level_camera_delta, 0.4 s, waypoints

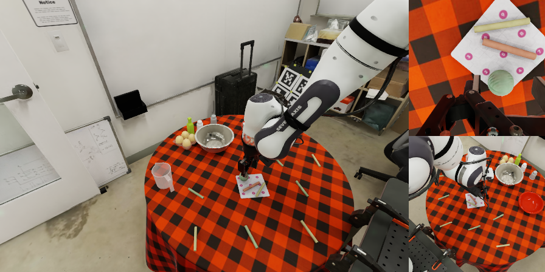R 161 632 550, 0 100 -1, -72 0 -69, 66. Camera 709, -3 62 78, 100 4 0

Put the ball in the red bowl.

R481549516501501500501
